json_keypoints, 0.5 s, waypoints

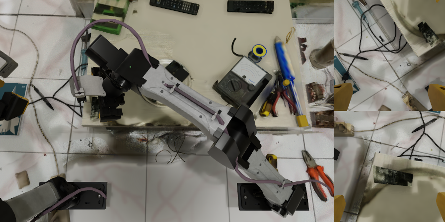R 276 213 118, -14 61 -78, 97 25 2, 93. L 258 393 228, 32 -22 -92, -56 -83 0, 77. Camera 83 16 743, 25 0 -97, 1 -100 0
{"right": {"points": [293.1, 139.9, 211.8, 221.2, 198.9, 117.2, 330.7, 227.1, 119.1]}, "left": {"points": [220.1, 419.2, 338.5, 230.9, 352.8, 228.0, 285.5, 432.7, 227.7]}}

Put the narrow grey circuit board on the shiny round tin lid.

{"right": {"points": [292.3, 140.5, 205.1, 219.8, 198.7, 110.3, 330.3, 226.1, 111.0]}, "left": {"points": [219.6, 418.3, 338.6, 230.2, 352.6, 227.7, 284.6, 432.6, 227.7]}}
